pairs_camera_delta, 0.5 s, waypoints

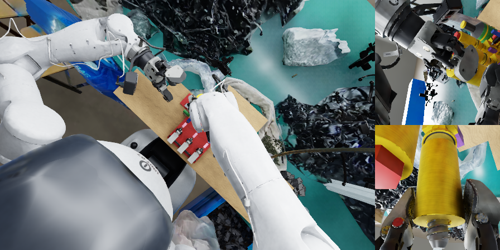R 49 -84 693, -4 -21 98, -96 27 2, 50. L -36 -103 607, 70 72 -2, -35 36 87, 99. Camera 985, 0 -8 -100

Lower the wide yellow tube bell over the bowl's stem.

R: rotation rx=-0.4 ry=+0.6 rz=-0.2 grip=+14 | L: position x=-1 y=+1 z=+1 rotation rx=-0.1 ry=+0.0 rz=+0.0 grip=+2
